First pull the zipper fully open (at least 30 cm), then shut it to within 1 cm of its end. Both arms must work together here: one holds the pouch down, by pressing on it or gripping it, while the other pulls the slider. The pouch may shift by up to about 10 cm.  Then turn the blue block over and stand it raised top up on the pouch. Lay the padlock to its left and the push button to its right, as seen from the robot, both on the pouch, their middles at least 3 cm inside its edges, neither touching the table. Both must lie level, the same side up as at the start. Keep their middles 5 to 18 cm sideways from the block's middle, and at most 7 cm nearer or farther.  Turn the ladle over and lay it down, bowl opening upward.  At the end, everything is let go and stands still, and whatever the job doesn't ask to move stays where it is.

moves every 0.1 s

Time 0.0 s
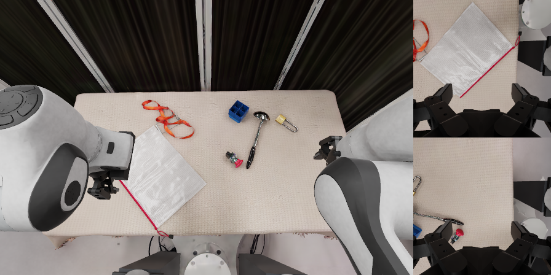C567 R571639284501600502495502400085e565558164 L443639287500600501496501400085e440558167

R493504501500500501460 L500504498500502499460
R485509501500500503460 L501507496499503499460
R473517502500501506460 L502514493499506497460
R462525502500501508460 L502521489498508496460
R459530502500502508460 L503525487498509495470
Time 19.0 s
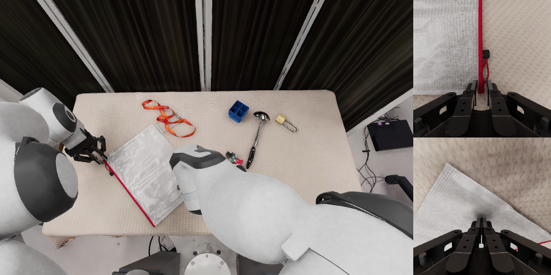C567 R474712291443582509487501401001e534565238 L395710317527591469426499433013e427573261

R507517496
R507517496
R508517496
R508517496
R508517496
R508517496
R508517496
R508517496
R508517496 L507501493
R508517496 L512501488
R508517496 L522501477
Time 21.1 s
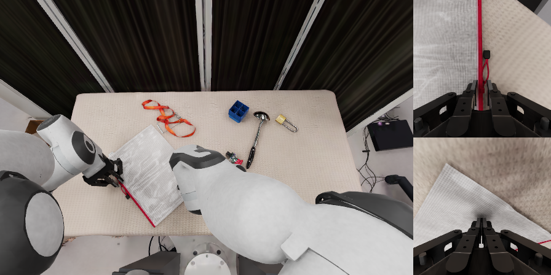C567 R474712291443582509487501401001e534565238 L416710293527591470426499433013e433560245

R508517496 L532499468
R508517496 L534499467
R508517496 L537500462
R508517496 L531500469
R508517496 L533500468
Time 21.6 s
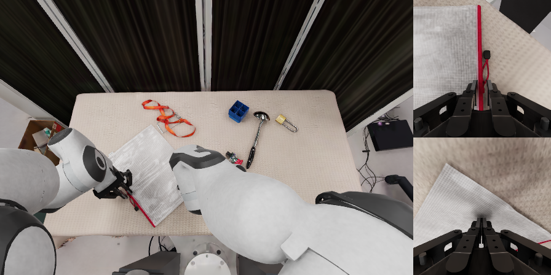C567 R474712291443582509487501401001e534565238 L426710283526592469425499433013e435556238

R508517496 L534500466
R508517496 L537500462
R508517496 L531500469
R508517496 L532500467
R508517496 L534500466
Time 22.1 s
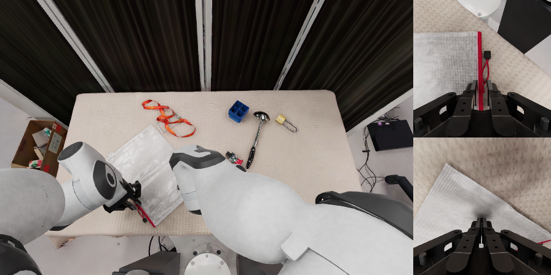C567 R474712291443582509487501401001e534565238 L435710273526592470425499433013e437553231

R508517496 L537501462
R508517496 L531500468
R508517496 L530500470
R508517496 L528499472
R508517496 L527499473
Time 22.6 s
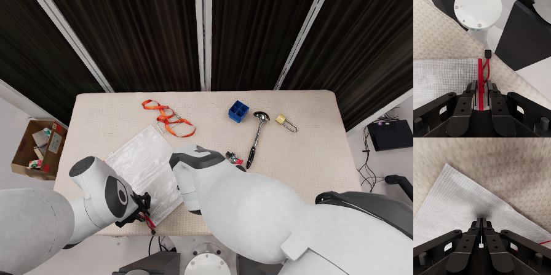C567 R474712291443582509487501401001e534565238 L444710263526592470425499433013e439552225

R508517496 L525499475
R508517496 L522499479
R508517496 L518499483
R508517496 L516500486
R508517496 L514500487
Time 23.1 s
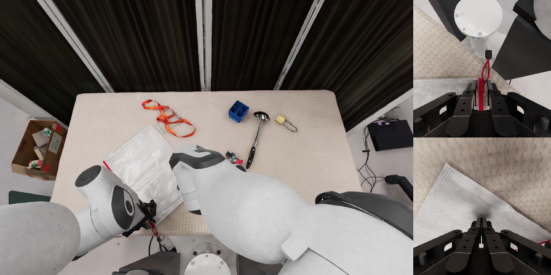C567 R474712291443582509487501401001e534565238 L449710257526592470425499434013e440551221

R508517497 L514501488
R508517496 L514501488
R508517496 L514501488
R508517496 L512501489
R508517496 L510501492
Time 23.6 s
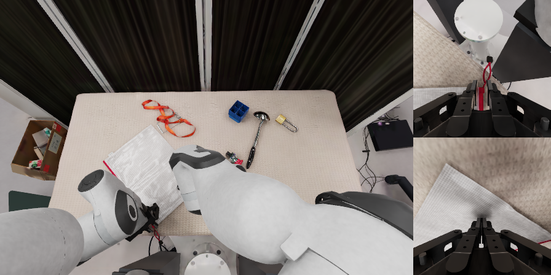C567 R474712291443582509487501401001e534565238 L451710255526592470425499433013e441550219

R508517496 L508501494
R508517497 L507501495
R508517496 L507501495
R508517496 L507501495
R508517497 L507501496
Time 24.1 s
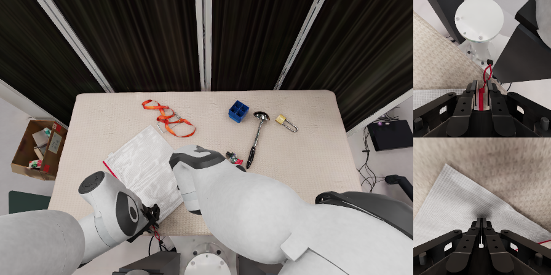C567 R474712291443582509487501401001e534565238 L452711254526592470426500433013e441550219

R508516497 L506500496
R508517496 L505500497
R508516496 L504500497
R508516496 L503500498
R508516496 L502500498
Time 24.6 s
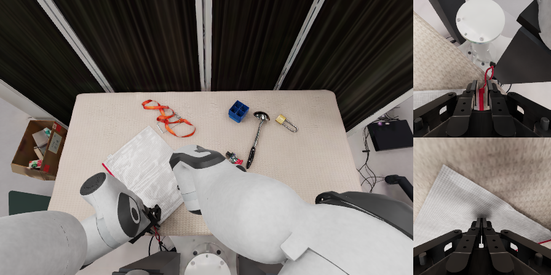C567 R474712291443582509487501401001e534565238 L453711254527592470427499432013e441550219

R507516496
R507516496
R507516496
R507516496
R507516496
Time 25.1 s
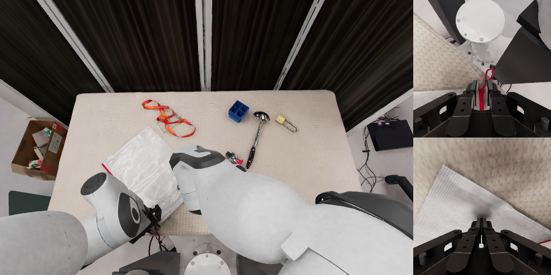C567 R474712291443582509487501401001e534565238 L453711254527592470426499432013e441550219

R507516496
R507516496
R507516496
R507516496
R507516497
R507516497
R507516497
R507516497
R507516497
R507516497
R507516497
R507516497
R507516497
R507516497
R507516497
R507516497
R507516497
R507516497
R507516497
R507501497498500498540 L499500500500500500540
R507486497498500498540 L499500500500500500540
R508472496498500498540 L499500501500500500540
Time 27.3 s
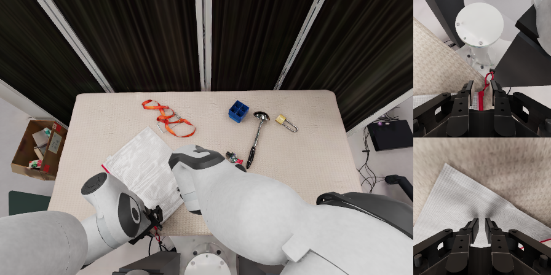C567 R474711292444582508487501401019e535565237 L454710252528591468426499433029e441550219

R508473495498500498540 L496501505502500501540
R507467496499500499540 L496501507503500501540
R507466496500500499540 L496501507503500501540
R512461503501497498540 L494494509502500501534
R517456509501494496534 L492488510502499501524
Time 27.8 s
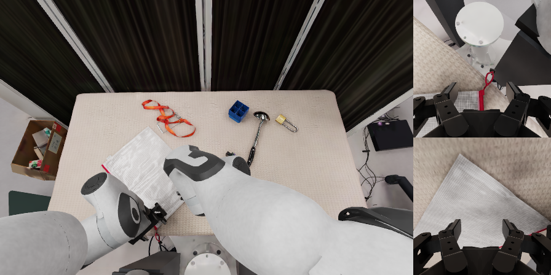C567 R475703293446584506491502400065e539561233 L454710253527591469426499433074e441550218

R519459511501493496525 L492485510501499500515
R524464518501492495515 L488476515499496499506
R529472521501489495506 L484468519497494497500
R532478524501487494500 L481463523495493497500
R534484528501487493500 L477462527493490495500
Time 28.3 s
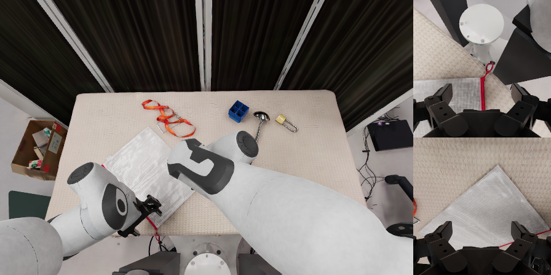C567 R484693303453588503506507400085e545557230 L449703258531590468427501431085e438549212

R532487532501487493500 L474464530491489494500
R529489534501487493500 L472467531489488493500
R519492526500490495500 L477477523490491496500
R519495527500490495500 L482483520489491496500
R520499530500489494500 L488487518487490495500
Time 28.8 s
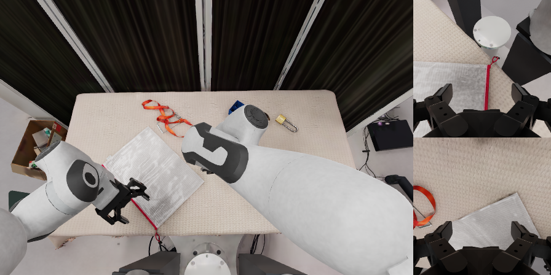C567 R494690315459591500522509403085e548557232 L442692268543584467436502423085e436550212

R525500535501487492500 L491488520485489494500
R520500530500490494500 L493491518488490495500
R521500532500489494500 L497493519488489494500
R523499533501487494500 L503494518487488493500
R526499538502485492500 L506493519486487492500
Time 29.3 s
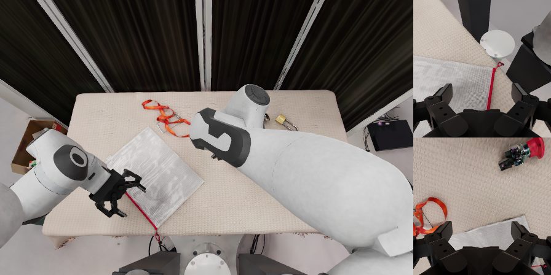C567 R502690326467595497536510407085e548560238 L442688273554576463445498417085e435551221

R521499531501488494500 L505495516489490494500
R522499532501488494500 L504495517488490493500
R524499534501486493500 L505493518488488493500
R528498538502484492500 L506492520486487491500
R522498531501488494500 L504494516489489493500
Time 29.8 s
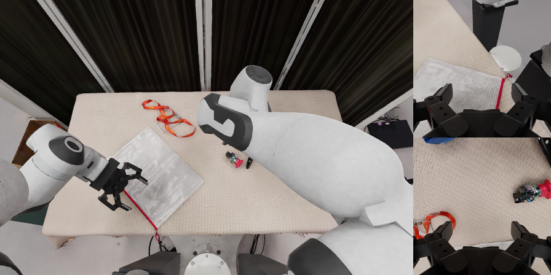C567 R511689338476597497550510414085e547563244 L444686278565566462454494411085e434553230

R523498533501488494500 L504494517488489493500
R525499535501487493500 L505493518487489493500
R528498539501485492500 L507491520486487492500
R522498532501488493500 L504493517489490493500
R524499534501488493500 L504493518488490493500
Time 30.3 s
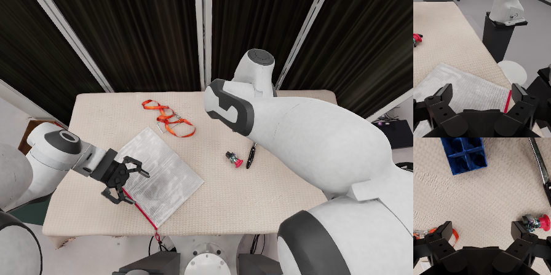C567 R519689349483599497563508423085e547568250 L447684283574556464464488408085e432556237

R525500535501486492500 L505492518487489492500
R529500540502484491500 L506490521486487491500
R523500532501488493500 L504492517489490493500
R524505533501488493500 L504492518488489492500
R525509534501487492500 L505491520487488491500
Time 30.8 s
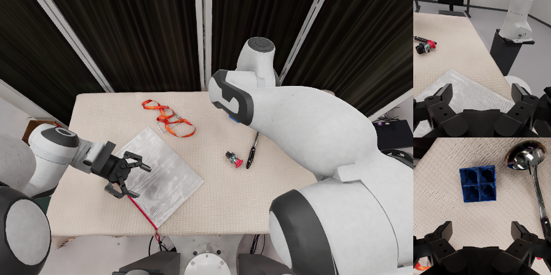C567 R527690361492600499574505433085e547573256 L450682288583545468474481405085e431559243

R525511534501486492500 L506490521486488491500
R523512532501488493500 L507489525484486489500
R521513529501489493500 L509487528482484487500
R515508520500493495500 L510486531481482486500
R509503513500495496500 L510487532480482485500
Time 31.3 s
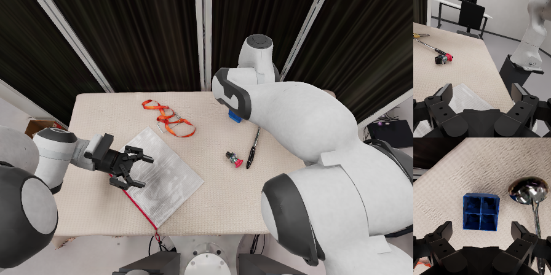C567 R533695369498600500582502443085e547580262 L454677297594528479488468406085e429563249

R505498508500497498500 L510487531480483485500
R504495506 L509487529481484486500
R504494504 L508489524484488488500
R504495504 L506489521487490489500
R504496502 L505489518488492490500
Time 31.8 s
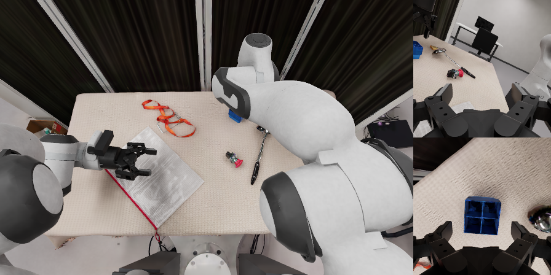C567 R534695371499600501583501445085e546581263 L457675305599512494500454411085e427567254

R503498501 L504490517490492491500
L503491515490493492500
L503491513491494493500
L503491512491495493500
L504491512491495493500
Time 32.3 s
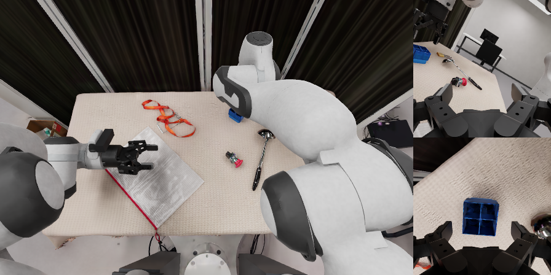C567 R535694371500600500584500445085e547581263 L458673309600505501503448415085e426569256

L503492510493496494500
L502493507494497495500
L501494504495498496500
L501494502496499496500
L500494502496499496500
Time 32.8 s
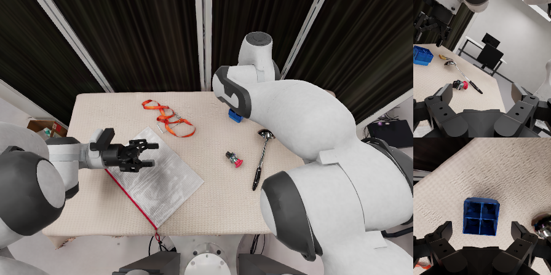C567 R534695371500600500584500445085e547581263 L459672311600503504504445417085e426569256

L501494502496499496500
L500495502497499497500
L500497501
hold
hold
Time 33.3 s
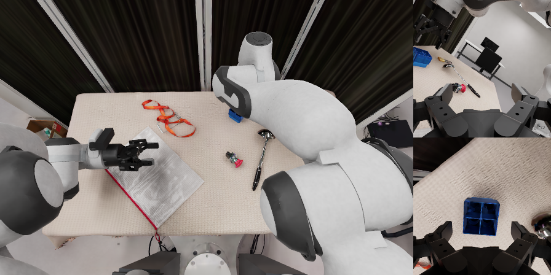C567 R534695371500600500584500445085e547582264 L459671311600500505504443418085e425569256

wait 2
R500503500500502500500
R499507500500503500500
R499516501500506500500
R498523501500508500500
R498522502500508500500
R497521504501507500500
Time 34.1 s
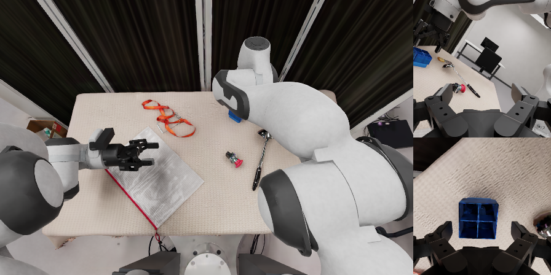C567 R535700370501600499581498442085e546583265 L459671311600500505503442418085e425569256

R497518505502506501500
R497516506502505501500
R497514505502504501500
R496513505502504501500
R496509505502504501500
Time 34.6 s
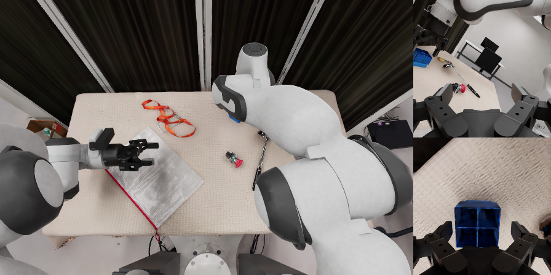C567 R535705370502600499581498441085e546586267 L459671311600500505503442418085e425569256

R496509505502504501500
R496509504502504502500
R497509504502504502500
R497508504502504502500
R497505504501504502500
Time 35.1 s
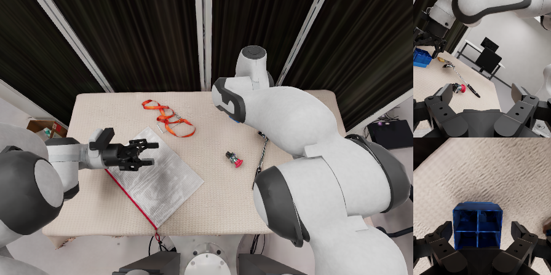C567 R535707370502600499580498440085e546587267 L459671311600500505503443418085e425569256

R496503504501504502500
R496502504502503502500
R496502504501503501500
R496502503501503501500
R497502503501503501500
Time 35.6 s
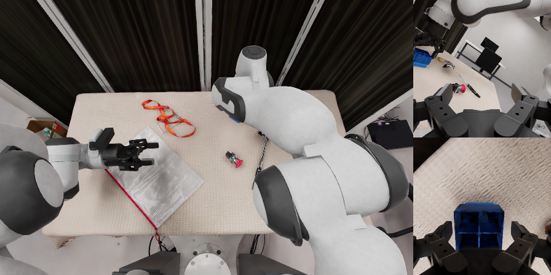C567 R535708371501600499579499439085e546588268 L459671311600500505504443418085e425569256

R497502502
R498501501
hold
hold
hold
